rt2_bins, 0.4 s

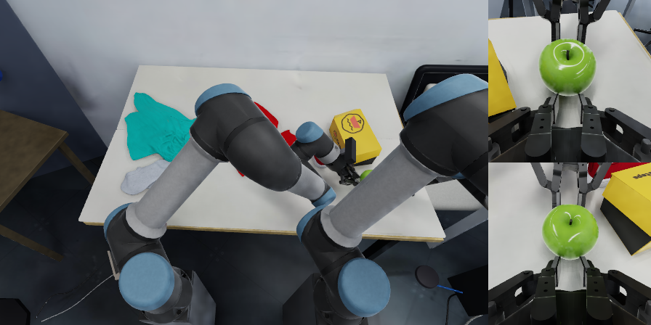R 380 -475 51, 14 63 -76, 98 -20 1, 25. L 400 -366 40, -19 -71 -68, -98 20 6, 25. Camera -125 20 953, 54 1 -84, 3 -100 0

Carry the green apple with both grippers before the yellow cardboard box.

0 127 123 128 128 128 128 182 129 132 128 128 128 128 179
